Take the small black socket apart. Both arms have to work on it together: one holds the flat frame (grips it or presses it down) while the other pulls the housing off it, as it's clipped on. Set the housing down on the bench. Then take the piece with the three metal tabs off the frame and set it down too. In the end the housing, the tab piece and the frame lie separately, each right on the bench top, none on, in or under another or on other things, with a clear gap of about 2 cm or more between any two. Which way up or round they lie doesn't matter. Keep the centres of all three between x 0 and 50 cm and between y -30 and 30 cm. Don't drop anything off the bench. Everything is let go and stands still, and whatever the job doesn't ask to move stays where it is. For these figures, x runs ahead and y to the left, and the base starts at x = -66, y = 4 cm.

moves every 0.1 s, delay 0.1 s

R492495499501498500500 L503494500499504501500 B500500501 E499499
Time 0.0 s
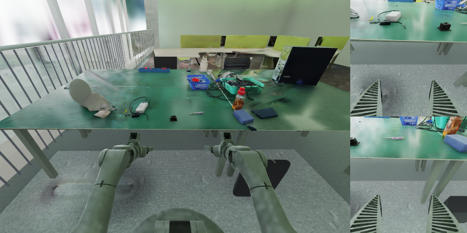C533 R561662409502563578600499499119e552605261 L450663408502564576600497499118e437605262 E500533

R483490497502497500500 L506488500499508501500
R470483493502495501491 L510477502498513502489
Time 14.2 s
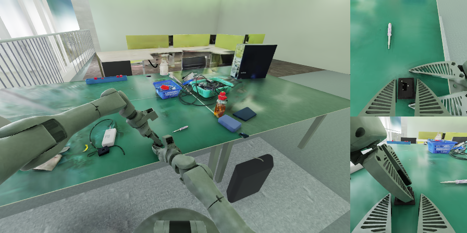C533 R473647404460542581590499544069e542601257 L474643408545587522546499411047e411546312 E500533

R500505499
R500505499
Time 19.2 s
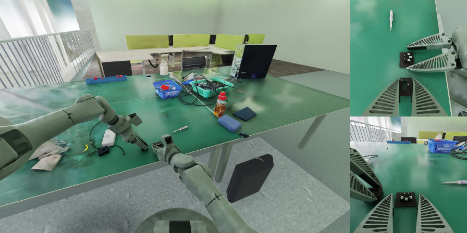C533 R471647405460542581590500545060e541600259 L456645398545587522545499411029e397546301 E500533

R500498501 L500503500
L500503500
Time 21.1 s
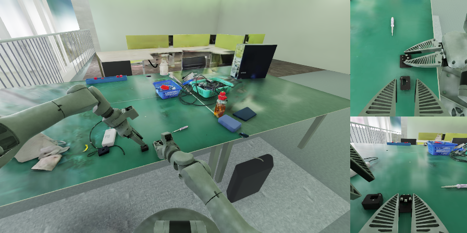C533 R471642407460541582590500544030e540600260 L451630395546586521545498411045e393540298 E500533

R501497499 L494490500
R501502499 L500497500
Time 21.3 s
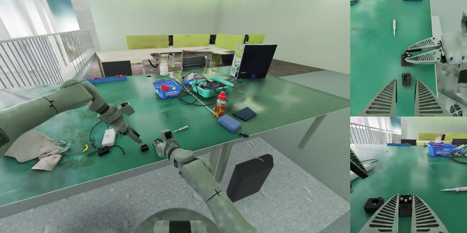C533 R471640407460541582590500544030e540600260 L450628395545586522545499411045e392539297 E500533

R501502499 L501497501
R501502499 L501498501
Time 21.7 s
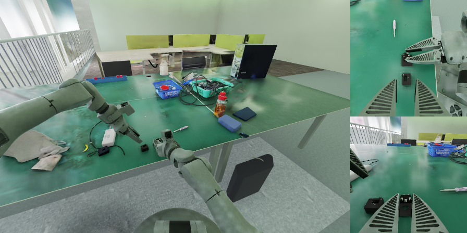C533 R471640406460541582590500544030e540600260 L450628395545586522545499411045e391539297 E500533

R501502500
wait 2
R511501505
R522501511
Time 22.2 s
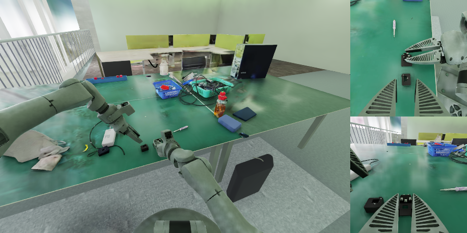C533 R472641407460542581590500544030e541600260 L450628395545586522545498411045e391539297 E500533

R529502516
R531502517
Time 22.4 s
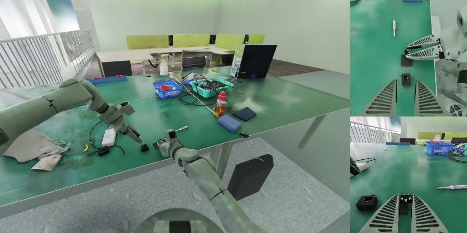C533 R477642409460542581590500544030e543600261 L450628395545586522545498411045e391539297 E500533

R526503515
R521506513
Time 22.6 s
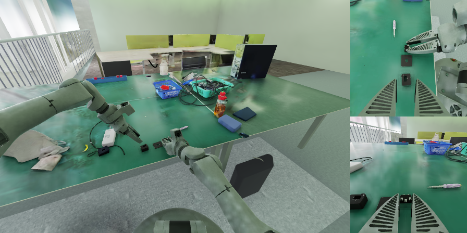C533 R483643412460543581590500544030e546601263 L450628395545586522545498411045e391539297 E500533

R520510513
R513509509
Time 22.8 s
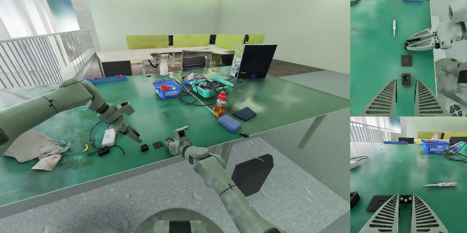C533 R488646414460543581590500544030e548601265 L450628395545586522545498411045e391539297 E500533

R504504504
R498500502
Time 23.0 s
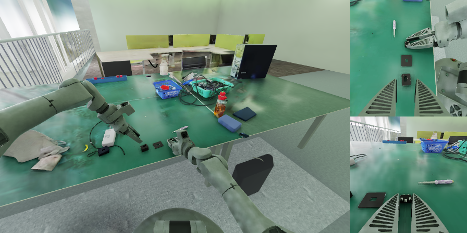C533 R490648415460542581590499544030e549601265 L450628395545586522545498411045e391539297 E500533

R498500501
R498500501500500500519
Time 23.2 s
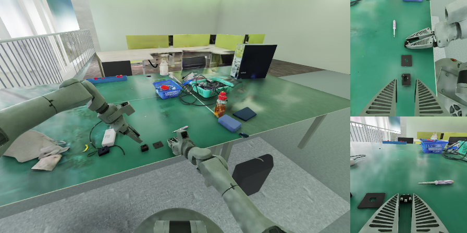C533 R490648416460542582590499544030e549601265 L450628395545586522545498411045e391539297 E500533

R498500500500500500519
R499499500500500500514
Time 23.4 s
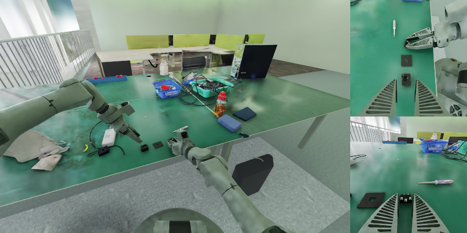C533 R490648416460542581590499544041e549601266 L450628395545586522545498411045e391539297 E500533

R498498501
R498498501
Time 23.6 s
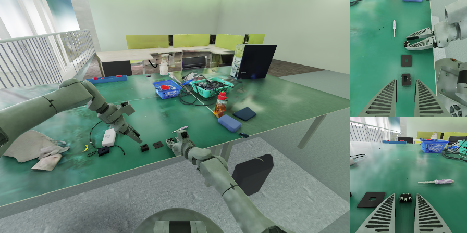C533 R490648415460542581590499544048e549601266 L450628395545586522545498411045e391539297 E500533

R498498501
hold
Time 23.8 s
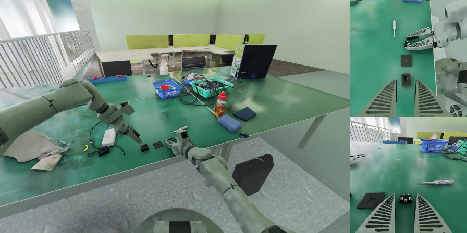C533 R490648416460542581590499544048e549601266 L450628395545586522545498411045e391539297 E500533

R500493499
R501488498
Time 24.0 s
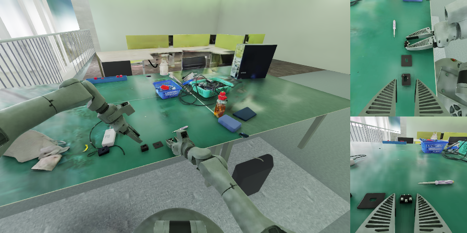C533 R489647416460542581590499544048e549601266 L450628395545586522545498411045e391539297 E500533

R503475494
R506466490
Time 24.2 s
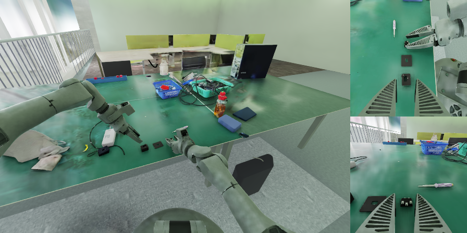C533 R489642415460542581589499545048e549601265 L450628395545586522545498411045e391539297 E500533

R510462485
R512464481
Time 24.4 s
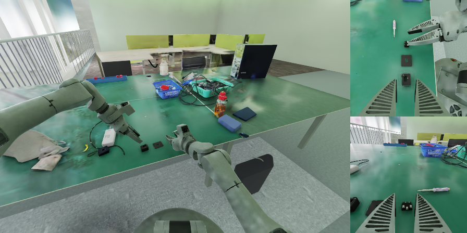C533 R490636413460542582590499545048e550601264 L450628395545586522545498411045e391539297 E500533

R508481486
R504496494
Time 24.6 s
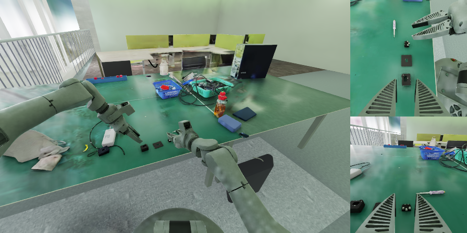C533 R492628409460542582590499544048e551602261 L450628395545586522545498411045e391539297 E500533

R502503498
R502502499
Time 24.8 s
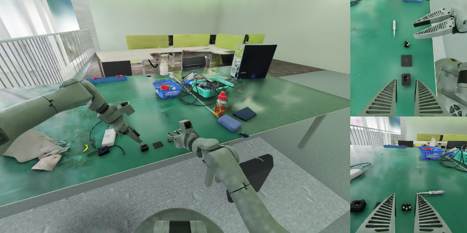C533 R492629409460542582590499544048e551602261 L450628395546586522545498411045e391539297 E500533

R502501500
R501501500
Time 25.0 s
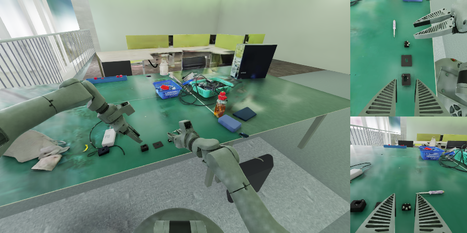C533 R493629409460542582590499544048e551602261 L450628395546586522545498411045e391539297 E500533

hold
hold
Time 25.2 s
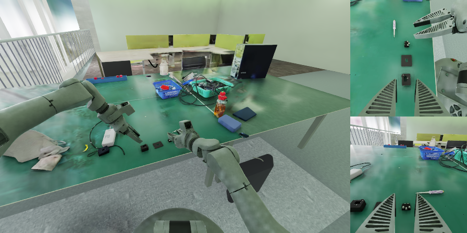C533 R493629409460542582590499544048e551602261 L450628395546586522545498411045e391539297 E500533

hold
hold
